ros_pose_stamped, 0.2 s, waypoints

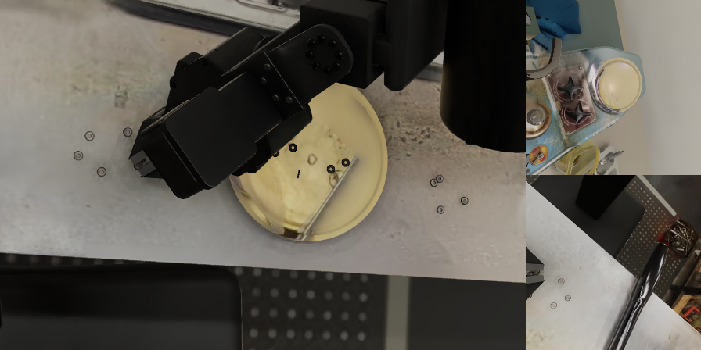R 219 29 32, -26 35 -90, 82 57 -1, 5. L 258 428 308, 75 -33 -57, -41 -91 0, 107. Camera 145 210 699, 8 -37 -93, -3 -93 36
right_pose: {position: {x: 0.2195, y: 0.0291, z: 0.0316}, orientation: {x: -0.451, y: -0.864, z: -0.098, w: 0.201}}
right_gripper: {position: 0.0047}
left_pose: {position: {x: 0.2577, y: 0.4277, z: 0.3077}, orientation: {x: 0.867, y: -0.184, z: 0.454, w: 0.096}}
left_gripper: {position: 0.1066}

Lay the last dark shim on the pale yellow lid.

right_pose: {position: {x: 0.2257, y: 0.0146, z: 0.0595}, orientation: {x: -0.458, y: -0.861, z: -0.108, w: 0.195}}
right_gripper: {position: 0.0008}
